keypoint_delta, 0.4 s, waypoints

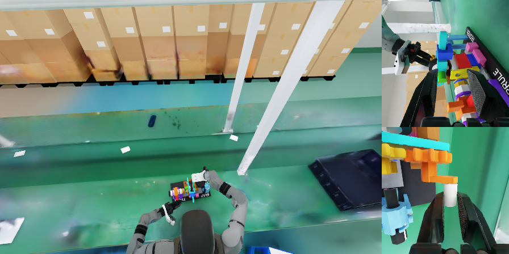R 51 997 450, -35 84 42, -16 -49 85, 14. L -73 1020 281, 86 18 47, -15 98 -8, 36. Camera 1129, -1 75 66, 100 1 0

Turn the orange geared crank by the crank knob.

R500499498499498504501502497 L500499501501497499500506499
